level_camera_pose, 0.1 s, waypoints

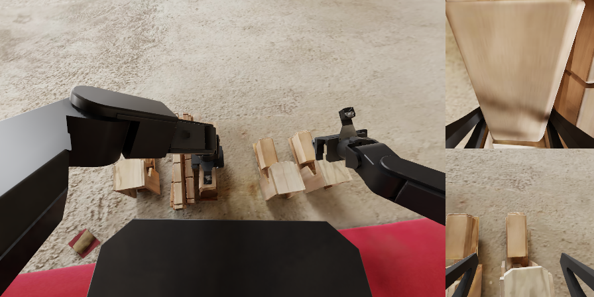R 334 513 317, 1 71 70, 98 -14 13, 94. L -46 673 299, -2 100 -3, -100 -2 -6, 63. Base. Camera 762, 1 87 49, 100 -1 0
R583628329501571570598486513094 L488668325498600497400498494063 B500500500

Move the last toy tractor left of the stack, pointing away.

R583628329501571570598486513095 L491655327499600501400499495022
